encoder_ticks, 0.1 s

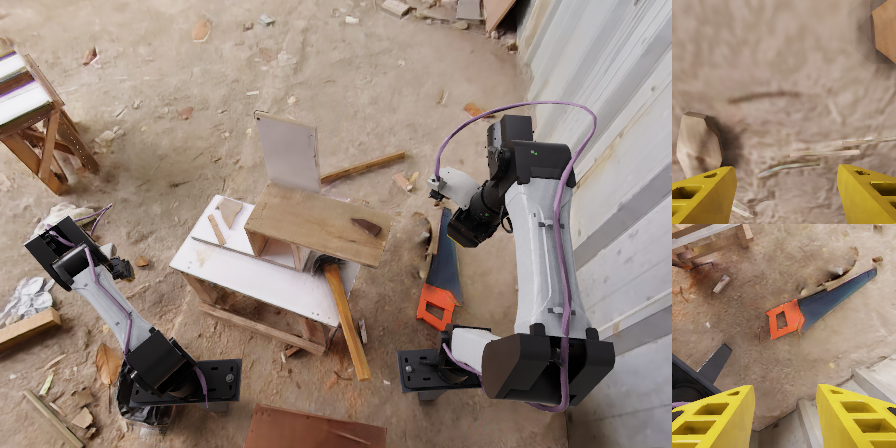R joints -9 67 76 -87 -6 -57, 199 -277 510, 24 7 -97, 74 -66 13, 35. L joints 44 176 126 -44 0 23, 340 595 32, -4 -5 -100, 37 -93 3, 57. Camera -174 -24 1132, 53 -3 -85, -5 -100 0
1950,2806,2917,1059,1978,1405,35,2550,4047,3487,1548,2051,2307,57

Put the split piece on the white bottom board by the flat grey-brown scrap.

1950,2806,2917,1059,1978,1405,35,2614,4025,3469,1578,2050,2520,56
